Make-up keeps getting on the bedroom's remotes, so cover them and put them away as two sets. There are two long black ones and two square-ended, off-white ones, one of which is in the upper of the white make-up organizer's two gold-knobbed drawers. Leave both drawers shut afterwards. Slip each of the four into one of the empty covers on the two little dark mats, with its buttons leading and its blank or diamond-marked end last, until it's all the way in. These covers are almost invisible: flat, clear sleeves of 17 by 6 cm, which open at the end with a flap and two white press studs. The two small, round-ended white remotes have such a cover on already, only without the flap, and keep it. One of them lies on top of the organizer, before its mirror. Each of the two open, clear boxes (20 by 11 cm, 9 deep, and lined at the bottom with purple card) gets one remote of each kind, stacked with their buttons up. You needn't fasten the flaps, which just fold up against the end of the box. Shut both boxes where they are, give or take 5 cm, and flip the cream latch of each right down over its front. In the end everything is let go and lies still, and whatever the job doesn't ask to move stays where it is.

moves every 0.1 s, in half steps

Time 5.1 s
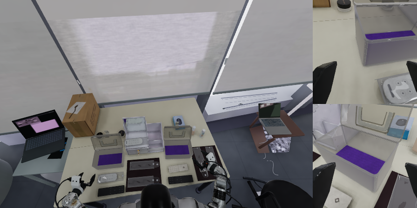C550 R565730337442528577581507558080e573723260 L390744312515540590599491488080e425721249

R492520481497492497500 L502504496498492501500
R484538462495482494500 L505506491496482501500
R476554447492474491500 L507504489497476503500
R474558444494472489500 L507500489498472501500
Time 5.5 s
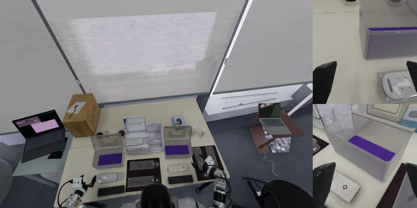C550 R562736330436533569575506566080e573724257 L391746310505544590600492498080e427723244

R475560442494472489500 L505500491498472501500
R477564444496468493494 L507502486497470503500
R481566446499464493494 L506504485496466501500
R488556458501472494500 L507504486496472501500
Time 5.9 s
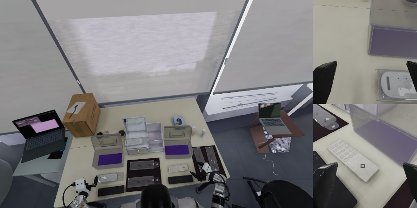C550 R558746321426537556561504579075e571725255 L393747308488546588598493517080e432727239

R490546469499468493500 L508502488496470501500
R489540478499462493500e513490534 L510504484494464502500
R488534486495458488495e518480547 L517508480493458498500
R489522493496458485495 L520506483493458498500
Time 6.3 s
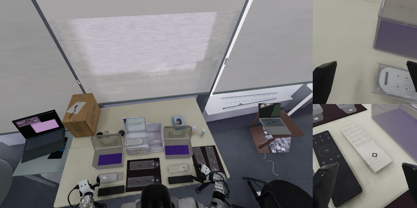C550 R557752318418542538542501591072e573724261 L395749305470549582592493538080e438732238

R484512503493460485495 L528502490496458498500
R487510506492460481500 L532502492496458498500
R489508506492460478500 L538500492495458497500
R486504509493460480500 L540500495492458496500
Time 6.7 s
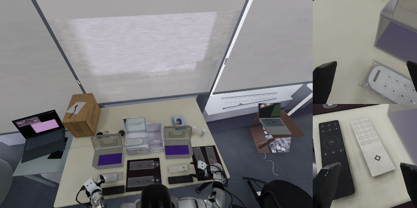C550 R554752321417553516518498598068e575718272 L400748305450550571579492561080e445740246

R485504510495462481500 L538502499491458495500
R485506510493464480500 L534506500488460495500
R478514508493464480500 L530510501485460494500e537514576
R473520505495466478500 L528510505486464493500
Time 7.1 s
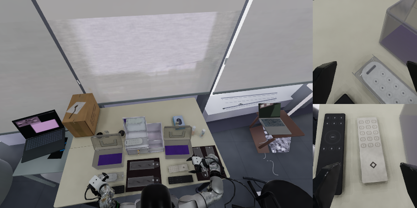C550 R550751324422563497494498600068e574711283 L404748305434555552559494581080e453745261

R480520498496478485500 L526508512492480494500
R493514495496490493500 L523510518492480494500
R500504500 L519508520491474492500
R498500504 L520510527491468489500
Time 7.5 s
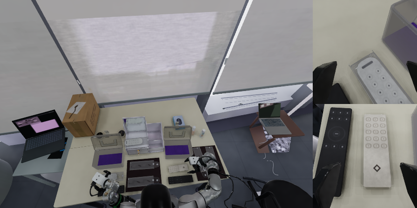C550 R548754323426567490486500599068e573710285 L406749307429560537543495590080e457745270

R499498506 L514510523488466489500
R499498506e499486508 L511508517489478493500
R501498504e499486508 L507506518493486495500e505494519
L503506519496490498500e501496510
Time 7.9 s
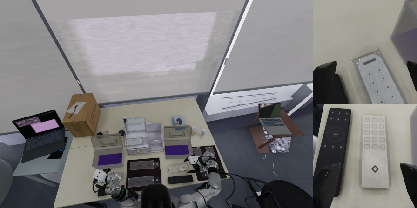C550 R548754324426567489486500599068e573709287 L406750308427565521527499596080e460743277

L502506524499490496500
L501508523499488496500
L502504522499492496500
L505500519
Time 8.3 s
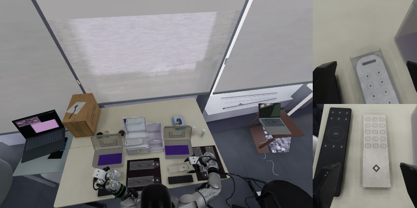C550 R548754323426566490486500599068e573709287 L405753309427567514518500598080e460743279

L508494519
L510492518
L510492518503506503500
L508492519503506503500
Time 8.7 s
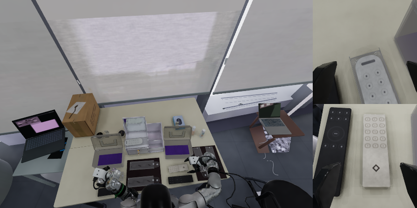C550 R548754324426566490486500599068e573709287 L405752309427567513518500598080e460742279

L507494515
L505496509
L504498505
hold
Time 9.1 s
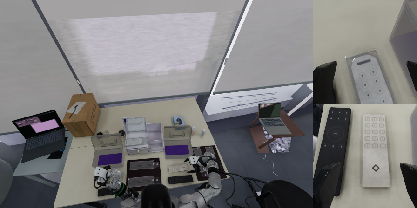C550 R548754324426566490486500599068e573709287 L406752311427567515519500598080e460742280

hold
hold
R492528509501500494500 L502508499499488496500
R487556519499502490500 L503514497498476488500
R489556515499500490500 L503514497498478488500
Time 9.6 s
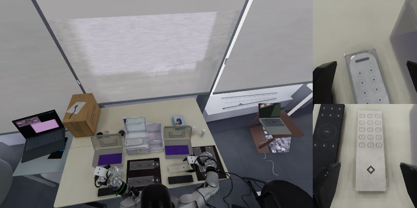C550 R546758326427568491487499599068e570712289 L406753311428569510513499599080e461741282

R498554504498500491500 L504520492497474487500
R503552500499500493500 L504524489498470486500e525480534
R499542498 L503518495498476488500e525480534
R505522496499498496486 L499528490496484493500
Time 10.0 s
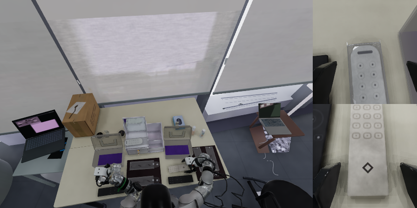C550 R546766327429570492488499599066e566716292 L407756310433574499498499600080e465739286

R506506495499498498486 L497534490497490497500
R499504496499496498492 L499536496499492496500
R496504495 L499530498
R496502498499498498472 L500524500e511500501
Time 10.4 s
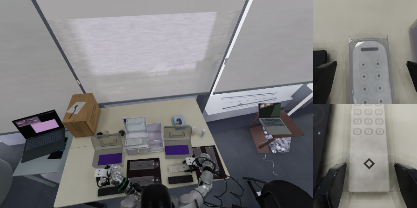C550 R547766327429570492488499599050e565717293 L407761310435576496494500600080e466739285

R497502497497498500472 L500520500e513500500
R500504497497500500484 L500520497
R500502497500500500484 L497516500
R500502497500500500484 L500518500
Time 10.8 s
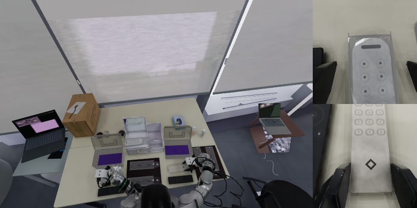C550 R546766327430571491487499599044e565717293 L407764309435576496493500600080e467740285

R500502497 L501516502
L501508502498500501486
L501504502498500501486
L500502500498502501492
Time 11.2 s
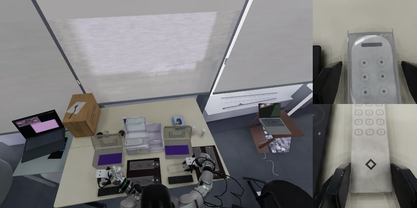C550 R546766327430571491487499599044e565717292 L407766309435576495493500600067e467740284

hold
hold
hold
L500500500500500500472
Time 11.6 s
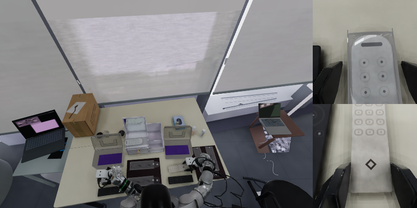C550 R546766327430571491487499599044e565717292 L407766309434575495493500600062e467740284

L500500500500500500472
L500500500500500500483
L500500500500500500483
L500500500500500500483
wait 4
L494472499
L487446497
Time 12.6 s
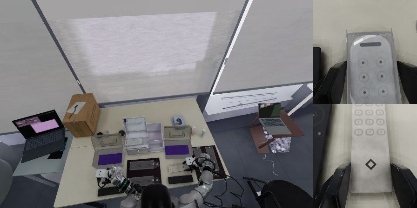C550 R546766327430571491487499599044e565717293 L407764310434575496494500600056e466739285

L475412482501496504490
L469398466499492506490
L465398480499492508490
L466408503498494510490
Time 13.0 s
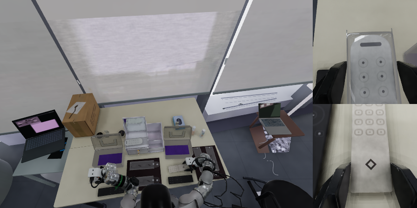C550 R546766327430571491487499599044e565717293 L401746307431572494490499599056e461732293

L479434538498500507490e484444547
L493450560498504501490e497444544
L499460574499506498490
L496474548
